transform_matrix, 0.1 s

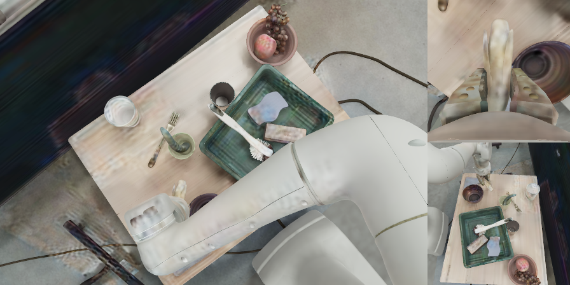R 516 188 136, 1 -2 -100, -71 -70 0, 26. Camera 535 35 888, 8 -5 -100, -63 -78 -1
matrix: 0.703 -0.711 0.015 0.516 -0.711 -0.703 -0.020 0.188 0.025 0.004 -1.000 0.136; gripper: 0.026

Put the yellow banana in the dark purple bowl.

matrix: 0.698 -0.716 0.002 0.510 -0.716 -0.698 -0.009 0.186 0.008 0.005 -1.000 0.138; gripper: 0.000
